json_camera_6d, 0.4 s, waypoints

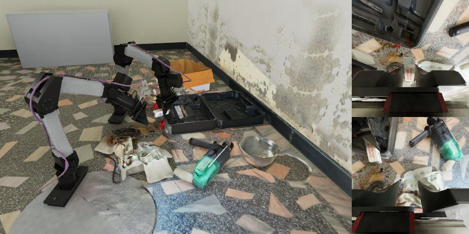R -144 13 1120, 77 42 48, 33 38 -86, 56. L -65 -30 1279, 16 83 54, 55 38 -74, 28. Camera 729, 0 -88 -48
{"right": {"position": [-0.144, 0.013, 1.120], "rotation": [0.547, -0.824, -0.149, 0.334, 0.378, -0.863], "gripper": 0.056}, "left": {"position": [-0.065, -0.030, 1.279], "rotation": [0.818, -0.416, 0.397, 0.553, 0.379, -0.742], "gripper": 0.028}}

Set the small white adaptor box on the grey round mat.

{"right": {"position": [-0.191, -0.004, 1.159], "rotation": [0.461, -0.852, -0.247, 0.370, 0.438, -0.820], "gripper": 0.056}, "left": {"position": [-0.102, -0.002, 1.221], "rotation": [0.901, -0.310, 0.303, 0.417, 0.431, -0.800], "gripper": 0.000}}
